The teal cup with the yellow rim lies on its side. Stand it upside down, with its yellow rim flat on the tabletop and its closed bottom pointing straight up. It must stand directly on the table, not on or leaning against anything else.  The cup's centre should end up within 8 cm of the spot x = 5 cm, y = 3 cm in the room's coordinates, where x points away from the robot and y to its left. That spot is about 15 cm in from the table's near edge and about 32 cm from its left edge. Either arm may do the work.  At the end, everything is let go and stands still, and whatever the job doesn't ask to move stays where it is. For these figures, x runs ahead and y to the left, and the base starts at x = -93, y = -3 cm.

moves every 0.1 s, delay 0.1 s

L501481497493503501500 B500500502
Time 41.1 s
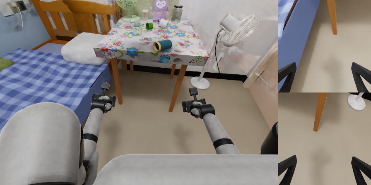C546 R588662379512568572598480503089e578605264 L446655384486565575598522499089e456602267

L502461495486507501500
L502444500486509502500
L499441502487509503500
L502448498485509502500
L501449496485509502500
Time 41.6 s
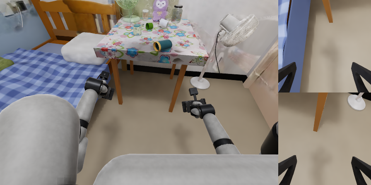C546 R588662379512568572598480503089e578605264 L448634380492583555596522481089e446591275

L500446498485509502500
L499445498485509502500
L497445498485508503500
L495444497485508503500
L495443497485507503500
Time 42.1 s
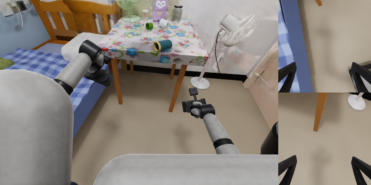C546 R588662379512568572598480503089e578605264 L451611377497596528590515459089e437561288

L493439498486507503500
L496437499487507503500
L498435501488507502500
L502434503488508502500e552425505
L509436502487509501500e558443504
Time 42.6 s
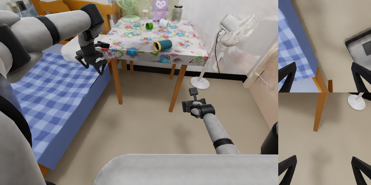C546 R588662379512568572598480503089e578605264 L447587372495600498584503445089e444522295

L509457504494506501500
L509482504500503500500
L504501500
L501504499
L500502499
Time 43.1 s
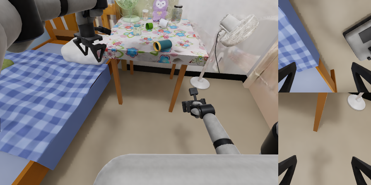C546 R588662379512568572598480503089e578605264 L449575374493600494581502441089e456510296

hold
hold
L501502500
L501502500
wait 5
B505499496
B510498492
B514497488
B517496487
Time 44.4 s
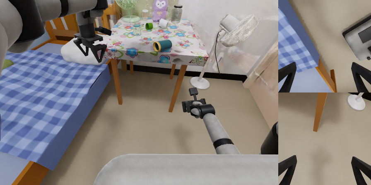C546 R588662379512568572598480503089e578605264 L449575373494600494580501441089e456510296

B518495486
B519495485
B519495485
B519495485
B519496486
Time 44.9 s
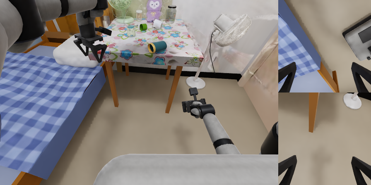C546 R588662379512568572598480503089e578605264 L450575373494600494580501440089e456510296

B519496486
B519496486
B519495486
B519495485
B519495485
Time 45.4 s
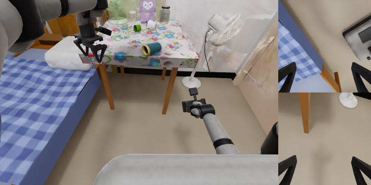C546 R588662379512568572598480503089e578605264 L450575373494600494580501441089e456510296

B519495486
B519495486
B519495486
B519495486
B519495485
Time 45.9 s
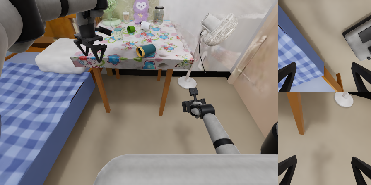C546 R588662379512568572598480503089e578605264 L449575373494600494580501441089e456510296

B518495485
B518496485
B518496486
B519496486
B519495486
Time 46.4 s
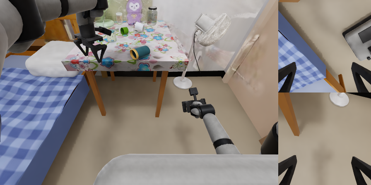C546 R588662379512568572598480503089e578605264 L449575373494600494580501441089e456510296

B519495486
B519495485
B519495486
B519495486
B519496486
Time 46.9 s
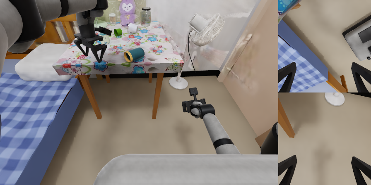C546 R588662379512568572598480503089e578605264 L449575373494600494580501441089e456510296

B519496485
B519496485
B519495485
B519495486
B519495486
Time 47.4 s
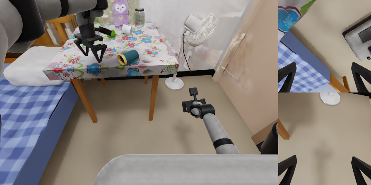C546 R588662379512568572598480503089e578605264 L449575373494600494580501441089e456510296

B519495485
B519496486
B519496486
B519496486
B519495485
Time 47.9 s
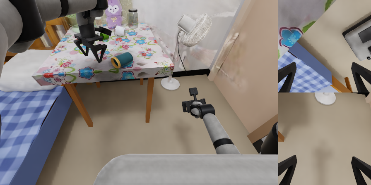C546 R588662379512568572598480503089e578605264 L449575373494600494580501441089e456510296

B519495485
B519495485
B519495486
B519496486
B519496486
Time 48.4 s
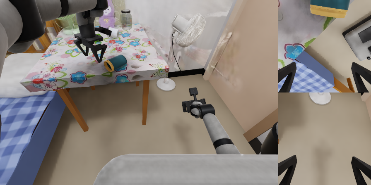C546 R588662379512568572598480503089e578605264 L449575373494600494580501441089e456510296

B519496486
B519496485
B519495485
B519495485
B519495486
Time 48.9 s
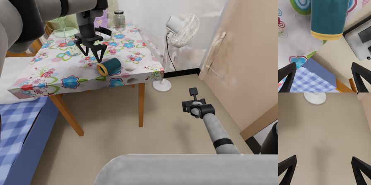C546 R588662379512568572598480503089e578605264 L449575373494600494580501441089e456510296

B519496486
B519496486
B519496485
B519496485
B519495485
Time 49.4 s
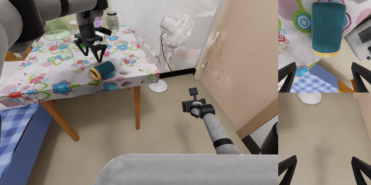C546 R588662379512568572598480503089e578605264 L449575373494600494580501441089e456510296

B519495486
B519495486
B514497490
B509498494
B505499497
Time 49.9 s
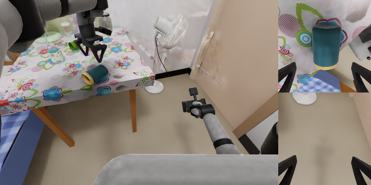C546 R588662379512568572598480503089e578605263 L449575373494600494580501441089e456510295

hold
hold
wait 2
L503515499498501502500
L506529499496503503500
L507527498496503502500
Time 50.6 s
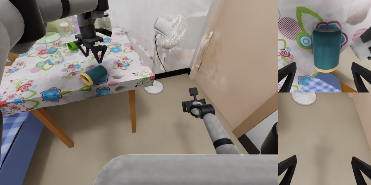C546 R588662379512568572598480503089e578605264 L451580373492599492579501439089e456512297

L503525499
L498526500
L499528499
L499531496
L497520497
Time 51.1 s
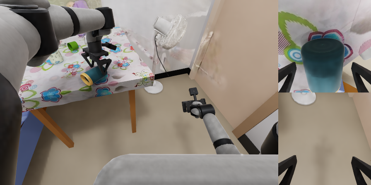C546 R588662379512568572598480503089e578605264 L451594373490599490578502437089e456519299

L498511498
L499503500501499500494e503499500
L499500500501499500494e504497500
L497498501500499500488
L501495504501500500488
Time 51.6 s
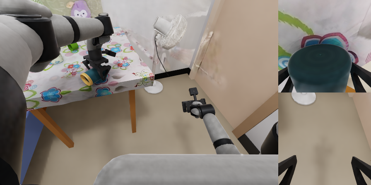C546 R588662379512568572598480503089e578605264 L450599372491599489579501439079e455522300

L502496502501500500488
L502497501500500500488
L501497501500500500488
L501497501501500500494
L501497501501500500494
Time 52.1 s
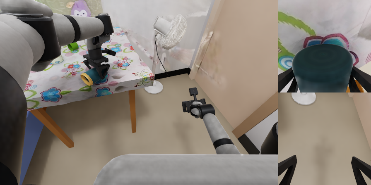C546 R588662379512568572598480503089e578605264 L450598372491599489579501439069e455521299

L495485503502500499494
L488473504503500497504
L480458506508500494500
L476451506512499492500
L481467504509498495500
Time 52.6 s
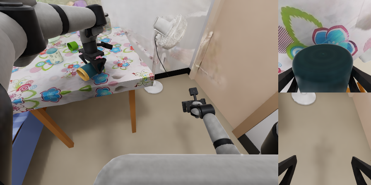C546 R588662379512568572598480503089e578605264 L446587373498600498578500437069e451516296

L489484502504498499500
L501496501
L504499501
L504499501
L504499501
L503499501
L503499501
L503499501
L503499501
L503498501
L503498501
L502499501
L502499501
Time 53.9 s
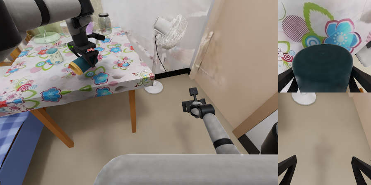C546 R588662379512568572598480503089e578605264 L442582374499600502579502439069e447513293

L502499501
hold
hold
hold
hold
